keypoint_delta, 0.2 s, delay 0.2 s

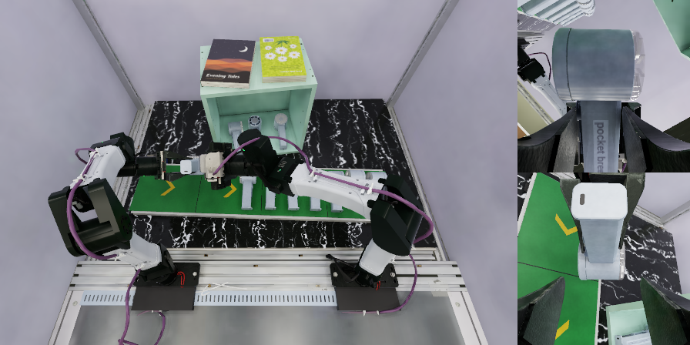R -155 602 379, -95 27 17, -2 -56 83, 67. L -218 635 399, 86 42 30, -1 -56 83, 37. Camera 853, -1 86 51, 100 1 0

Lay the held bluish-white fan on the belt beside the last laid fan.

R467486487500501500503499510 L499501501501523469500481531
